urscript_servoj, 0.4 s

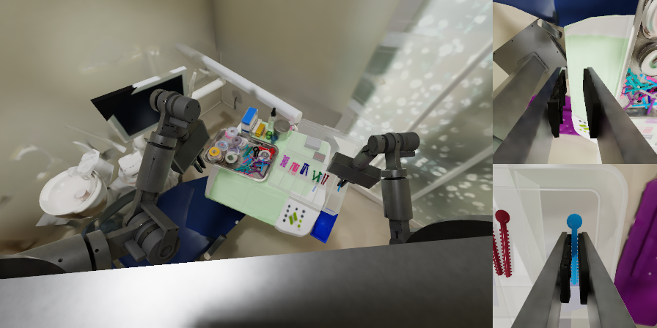R joints 105 -77 -76 -103 -1 117 33, 435 -426 21, 6 -4 -100, -55 -84 0, 6. L joints 45 117 -83 -74 11 126 -96, 478 132 159, -9 -15 -98, 86 -50 0, 14. Torso joints 370. Base. Head -5 58. Camera 64 -6 825, 53 -4 -85, -8 -100 -1
servoj([1.8323, -1.3436, -1.3245, -1.7905, -0.0207, 2.0391, 0.5728]) # right
rq_move(240) # right
servoj([0.7871, 2.0479, -1.4434, -1.2971, 0.1960, 2.2025, -1.6801]) # left
rq_move(219) # left
set_torso([0.370])
set_base([0.000, 0.000, 0.0000])
set_head([-0.0852, 1.0109])

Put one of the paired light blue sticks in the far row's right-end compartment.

servoj([1.8324, -1.3430, -1.3250, -1.7905, -0.0201, 2.0394, 0.5738]) # right
rq_move(226) # right
rq_move(222) # left
set_base([0.000, 0.000, 0.0001])
set_head([-0.0842, 1.0087])
